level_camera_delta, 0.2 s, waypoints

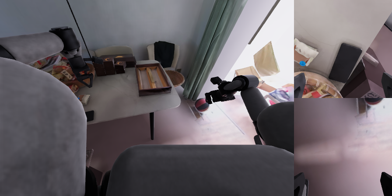R 420 454 429, 16 88 45, 97 -22 7, 89. L -317 315 431, 0 100 0, 62 1 -79, 89. Base. Camera 543, 0 72 70, 100 0 0

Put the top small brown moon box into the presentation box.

L500500500500500500500 B507507492
